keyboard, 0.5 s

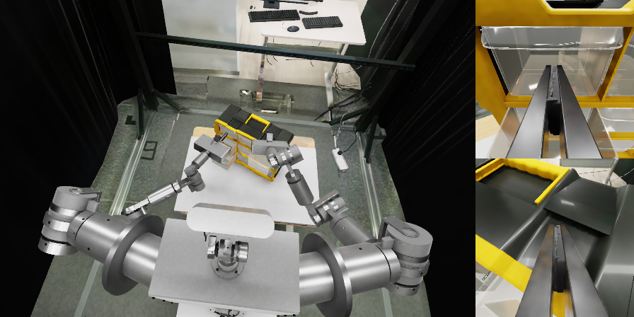R 175 1076 762, 3 60 80, 100 1 -4, 0. L -35 1130 826, 51 21 83, 85 0 -52, 0. Camera 1394, 2 86 52, 100 -3 0

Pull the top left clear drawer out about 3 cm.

L> d3 r6 w5
